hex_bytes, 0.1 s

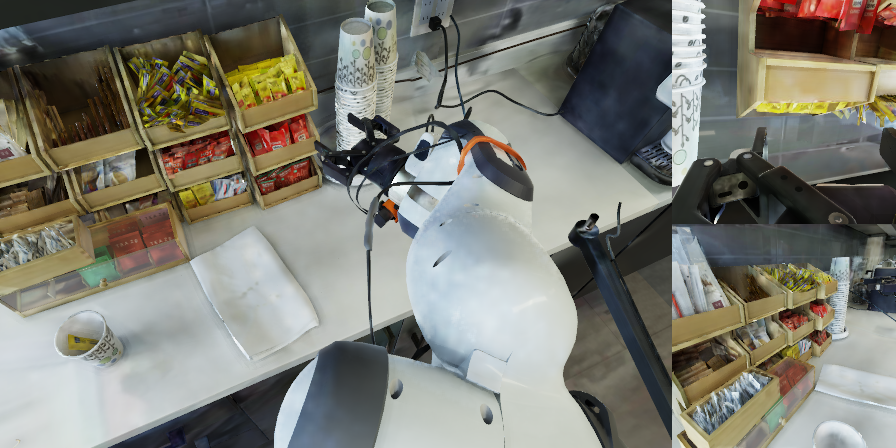R -9 557 588, -71 3 70, -69 9 -71, 84. Camera 860, 0 83 56, 100 1 0

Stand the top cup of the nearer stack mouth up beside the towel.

7AE6E88338CF75F8340C0
